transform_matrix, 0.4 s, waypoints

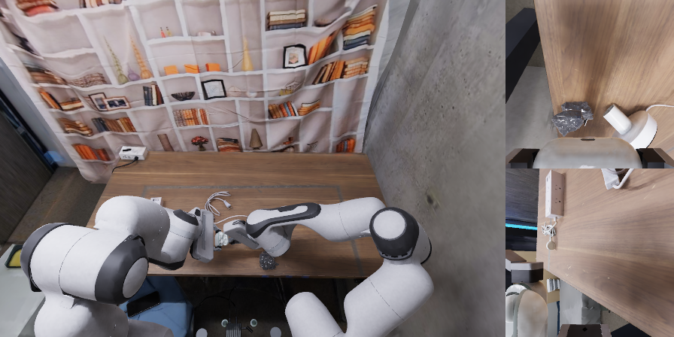R 383 10 150, -7 80 -59, 5 -59 -81, 0. L 379 62 170, 7 -71 -70, 100 9 0, 60. Camera -130 -68 1141, 67 0 -74, 0 -100 0
right matrix: 0.997 0.047 -0.068 0.383 0.083 -0.590 0.803 0.010 -0.002 -0.806 -0.592 0.150; gripper: 0.000
left matrix: -0.064 0.996 0.068 0.379 0.700 0.093 -0.708 0.062 -0.711 0.002 -0.703 0.170; gripper: 0.060

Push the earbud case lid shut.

right matrix: 0.996 0.050 -0.068 0.382 0.084 -0.602 0.794 0.008 -0.001 -0.797 -0.604 0.150
left matrix: -0.065 0.996 0.067 0.379 0.700 0.093 -0.708 0.062 -0.711 0.001 -0.703 0.169; gripper: 0.054
